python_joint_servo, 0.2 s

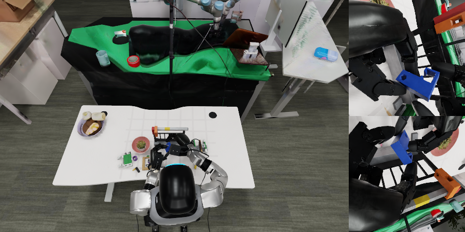R joints -33 -32 44 -9 -4 34 -4, 324 11 154, -5 68 -73, 91 33 25, 54, tips -10 55 129, -3 119 127, -44 50 62. L joints -1 1 -17 9 8 4 21, 318 22 116, 38 -91 -18, -91 -34 -24, 21, tips -14 -74 125, -13 -104 124, -52 -47 58. Camera -146 11 1138, 57 -3 -82, -7 -100 -1
right.servo_j([-0.574, -0.556, 0.762, -0.150, -0.064, 0.587, -0.069])
right.gripper.move(0.054)
right.move_thumb(-0.010, 0.055, 0.129)
right.move_index(-0.003, 0.119, 0.127)
right.move_middle(-0.044, 0.050, 0.062)
left.servo_j([-0.020, 0.014, -0.300, 0.160, 0.132, 0.063, 0.363])
left.gripper.move(0.021)
left.move_thumb(-0.014, -0.074, 0.125)
left.move_index(-0.013, -0.104, 0.124)
left.move_middle(-0.052, -0.047, 0.058)

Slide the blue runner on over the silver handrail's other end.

right.servo_j([-0.570, -0.550, 0.771, -0.140, -0.068, 0.576, -0.073])
right.gripper.move(0.061)
left.gripper.move(0.000)
